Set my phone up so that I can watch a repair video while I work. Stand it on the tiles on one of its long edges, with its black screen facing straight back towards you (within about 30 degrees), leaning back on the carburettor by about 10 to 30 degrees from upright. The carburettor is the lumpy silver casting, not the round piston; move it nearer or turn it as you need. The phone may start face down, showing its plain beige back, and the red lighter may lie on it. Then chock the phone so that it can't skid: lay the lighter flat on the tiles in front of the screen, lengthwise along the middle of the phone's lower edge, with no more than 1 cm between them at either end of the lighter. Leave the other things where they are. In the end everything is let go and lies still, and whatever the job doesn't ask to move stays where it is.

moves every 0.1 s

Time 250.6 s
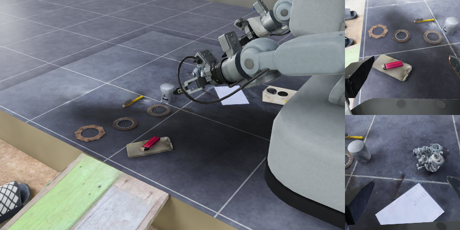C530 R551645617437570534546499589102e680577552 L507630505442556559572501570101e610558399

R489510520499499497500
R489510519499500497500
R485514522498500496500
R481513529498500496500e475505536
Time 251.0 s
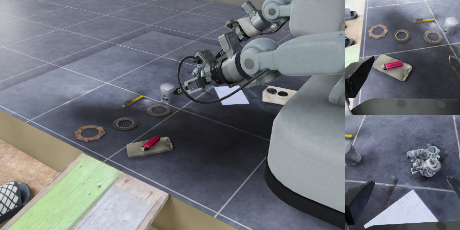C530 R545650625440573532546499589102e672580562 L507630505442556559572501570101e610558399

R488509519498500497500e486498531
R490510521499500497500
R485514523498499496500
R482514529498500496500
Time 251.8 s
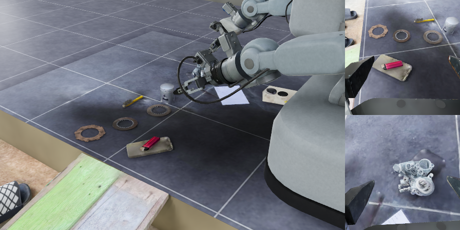C530 R535657642446579528546500589102e657579582 L507630505442556559572501570101e610558399

R493508514499500498500
R494507511e490491520
R495504509499500498500e493489521
R498504509
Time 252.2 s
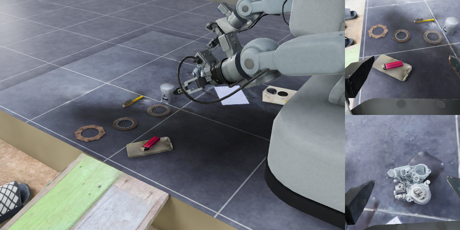C530 R533659646448581527546500589102e653577589 L507630505442556559572501570101e610558399

R497504506
R497504505
R496503506499500499500e494490516
R495503506e494488520
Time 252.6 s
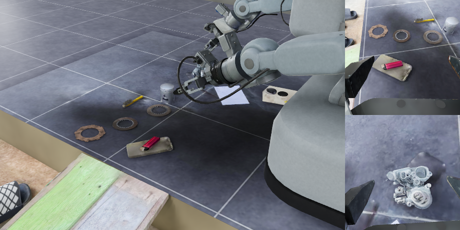C530 R531661647448582526546501589102e651575592 L507630505442556559572501570101e610558399

R499501508
R500502502
hold
hold
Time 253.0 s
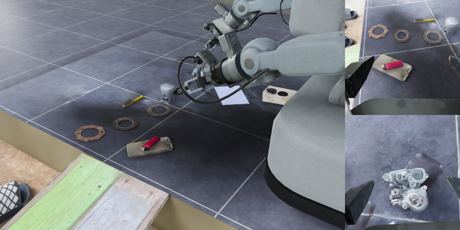C530 R531661649449582526546500589102e650574594 L507630505442556559572501570101e610558399

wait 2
R502505498
R505510495
R507522493
R508530492e498499503
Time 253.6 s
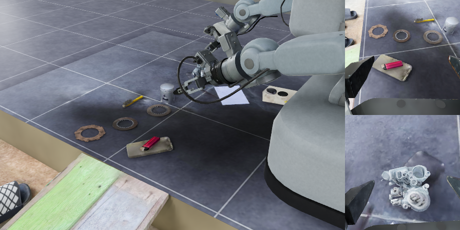C530 R531666647448581526546501589102e650574594 L507630505442556559572501570101e610558399

R507522494e498495507
R505517500
R500516503
R501519499
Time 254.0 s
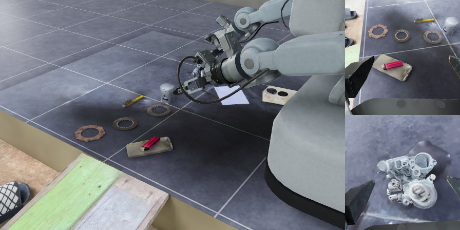C530 R533674646449582526546500589102e648574595 L507630505442556559572501570101e610558399

R501514499
R501510501
R500509500e494497506
R500509499e495496506
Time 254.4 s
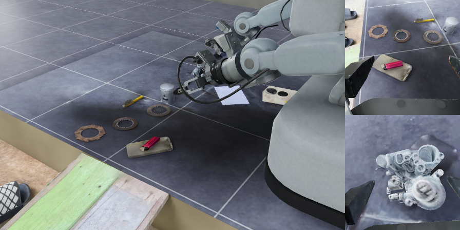C530 R533678646448582526546501589102e646574595 L507630505442556559572501570101e610558399

R501508501
R501508502
R500506499
R500504499
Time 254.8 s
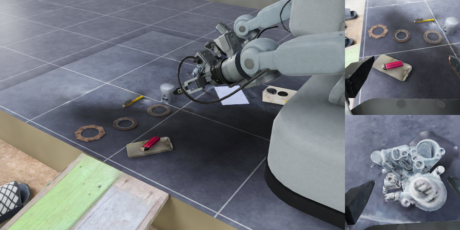C530 R533681646449582526546500589102e645574595 L507630505442556559572501570101e610558399

R500504500
R500503499500500499460
R500501499500500499460
R499500500500499500460
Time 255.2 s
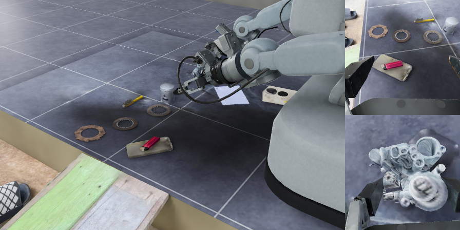C530 R533682646449582526546500589074e644574595 L507630505442556559572501570101e610558399

R499500499500499500460
R499500499500500500460
R499500500500500500460
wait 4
R500494499
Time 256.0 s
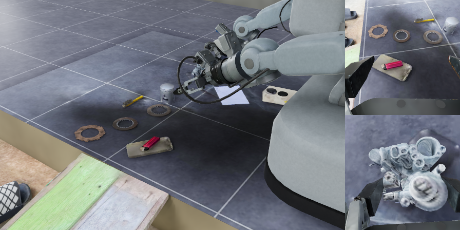C530 R533682646450582526546500589074e644574595 L507630505442556559572501570101e610558399

R500488498
R498477489
R496469481
R493471471
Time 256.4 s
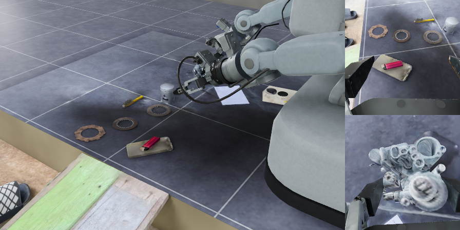C530 R534674640451583526546499589074e649573595 L507630505442556559572501570101e610558399

R492476467e515495500
R494479468e513494502
R495483467
R495487463
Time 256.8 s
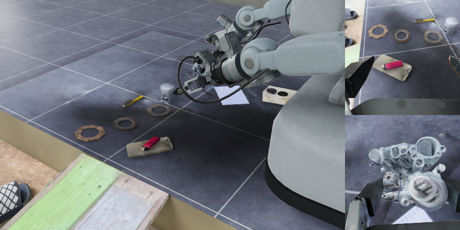C530 R533668628450583526546499589074e654572594 L507630505442556559572501570101e610558399

R495490461
R495492462e504500498
R494494463e501499500
R495496463
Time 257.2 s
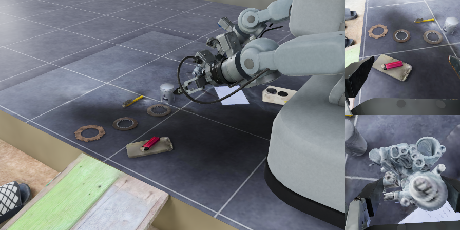C530 R532667613450583526546499589074e656573592 L507630505442556559572501570101e610558399

R495496477
R496497474
R498497472e498502499
R495497461e496503497
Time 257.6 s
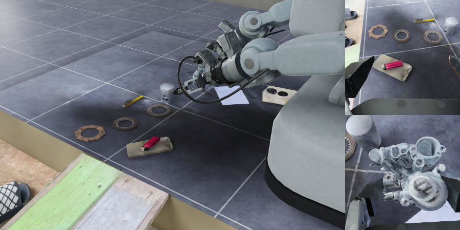C530 R531667602450583526546499589074e655575589 L507630505442556559572501570101e610558399

R495497474
R495498478
R497503472
R496505460e493508491
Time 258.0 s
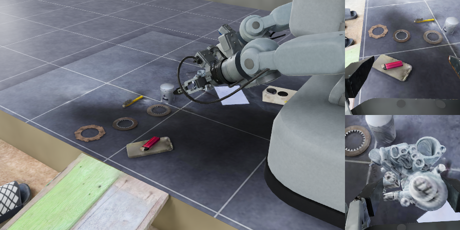C530 R530668590450583526546499589074e654578586 L507630505442556559572501570101e610558399

R496508461e492508492
R496511467
R496511471
R500508481
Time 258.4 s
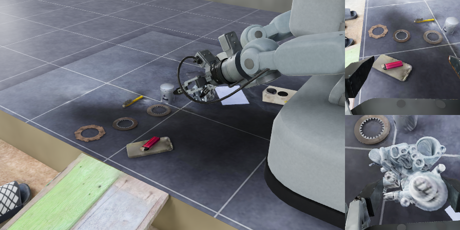C530 R529672577449582525545500589074e651581582 L507630505442556559572501570101e610558399

R501510487
R499511491
R499513488
R500511489
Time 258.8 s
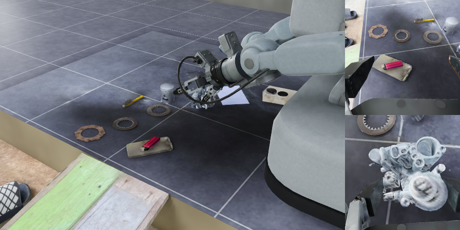C530 R529677573450582526545500589074e649583579 L507630505442556559572501570101e610558399

R500507493
R500506496
R499506498
R500507498
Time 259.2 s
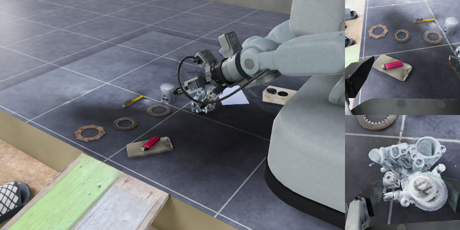C530 R529680571450583526546500589074e648584577 L507630505442556559572501570101e610558399

R499506498
R499504499
R498503500
R498502501
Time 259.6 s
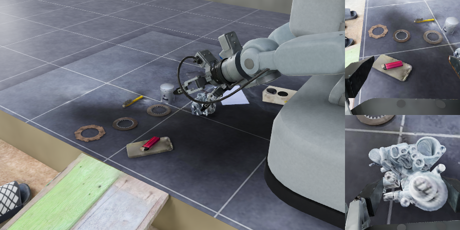C530 R529682571450583526546500589074e648585576 L507630505442556559572501570101e610558399

R498500500
R499499500
hold
hold
R499499500500500500529
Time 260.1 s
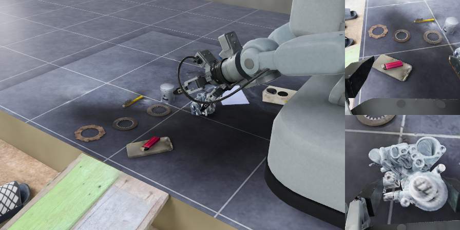C530 R529682571450582526546500589075e647585576 L507630505442556559572501570101e610558399

R499499500500500500529
R499499500500500500525
R501500501500500500509
hold
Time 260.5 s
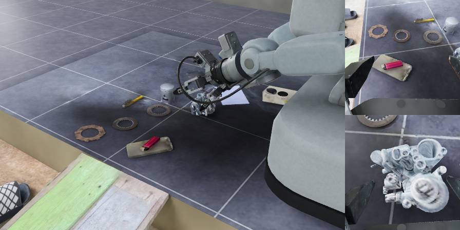C530 R529682571449582526546500589101e647585576 L507630505442556559572501570101e609558398

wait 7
R500494499 L498503500499502500500
R500488499 L497505501498505500500
R500476500 L492510501496509500492
R500467500 L490514502495512499492
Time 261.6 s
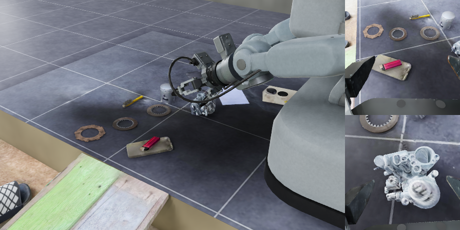C530 R529675571450582526545500589101e649584578 L505633506448558563578502562098e603559396

R498476499 L491510500497508500494e472504489
R498475498 L490511500496510500494e467503489
R502470499 L490517502494515499495
R498477500 L488511500496509500500
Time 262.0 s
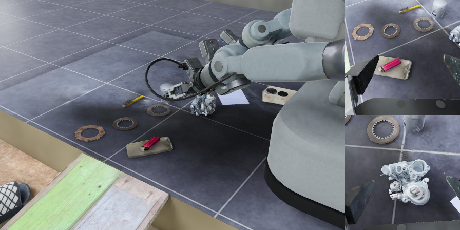C530 R528664571449582526545500589101e651582580 L502638507459563566587505548090e588561391

R498486498 L489512500496509500495
R502490499e498495510 L491517503495514499495
R500492500e496495512 L484519501494516500493
R498496501 L486521501493516500495
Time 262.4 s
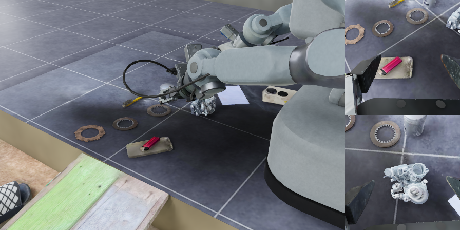C530 R529661571449582526546500589101e651581582 L498645508474568569595507529084e572562390

L485521501493517500493
L485520502493517499494
Re495497508 L483520501493516500492
Re494496510 L485520501493516500494
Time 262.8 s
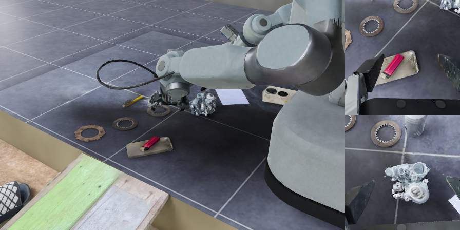C530 R529661571449582526546500589101e650580584 L493653509492575566600508504076e553563393

L485521501493516499493
L484520501493516499495
L483520501493516500493
L484520501493516500495
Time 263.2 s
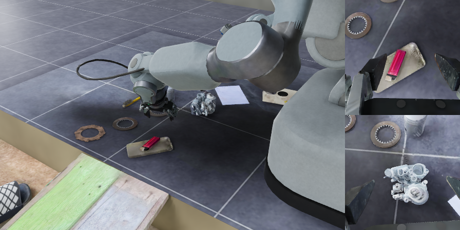C530 R529661571449582526545500589101e650580585 L488661510508581558597506478068e537565402

Re495496508 L484519501494515499492
Re494496509 L487517502495513499494
L489513501496510500500
L492511501497508500500
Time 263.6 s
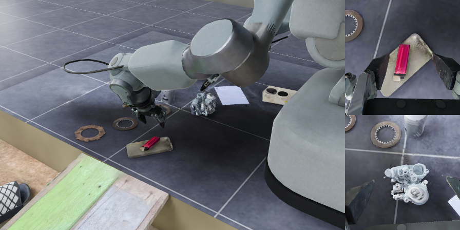C530 R528660571449582526545500589101e649579587 L484667510519584551592503461062e527568412

L493509500497507500500
L495508501497506499500
L495507501498505499500
L496506501498504500500
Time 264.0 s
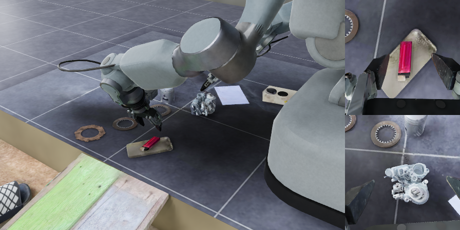C530 R529661571449582526545500589101e648579587 L482670511523586546588501453062e523569417

Re496497506 L496506500498504500500
Re495497507 L497506501498505500500
L497505500498503500500
L499502500
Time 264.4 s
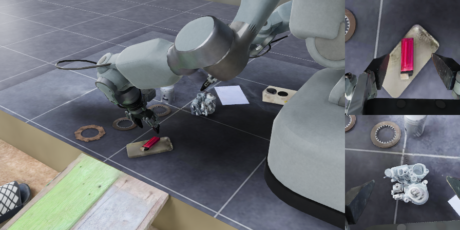C530 R529660571449582526545500589101e648578588 L481671511525587543586500449062e521569421

hold
hold
hold
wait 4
L499506501
